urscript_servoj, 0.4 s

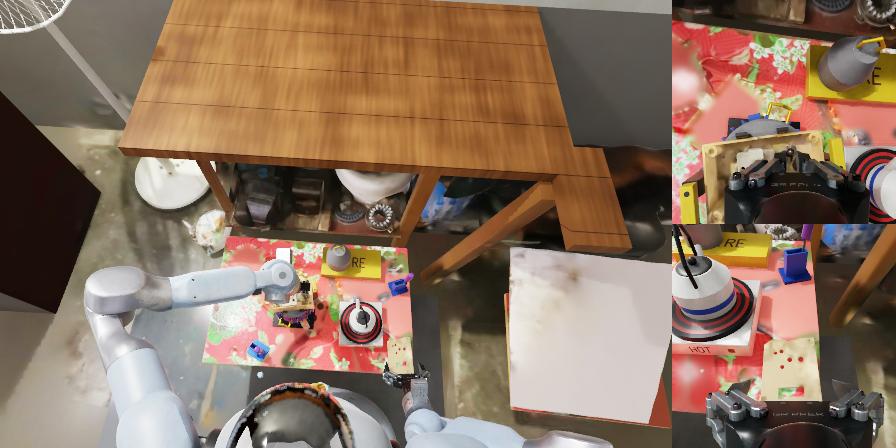R joints -53 24 -55 111 64 17 46, 257 -263 31, 64 5 -76, 8 -100 0, 99. L joints -14 -52 75 -101 -143 12 -56, 438 74 138, 19 -14 -97, 3 -99 15, 13. Camera 75 -31 1362, 45 1 -89, 6 -100 2
servoj([-0.9189, 0.4219, -0.9651, 1.9297, 1.1161, 0.3013, 0.8091]) # right
rq_move(10) # right
servoj([-0.2482, -0.9081, 1.3149, -1.7602, -2.5042, 0.2034, -0.9700]) # left
rq_move(222) # left

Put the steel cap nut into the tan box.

rq_move(8) # right
servoj([-0.2459, -0.9124, 1.3167, -1.7607, -2.4980, 0.1957, -0.9679]) # left
rq_move(185) # left
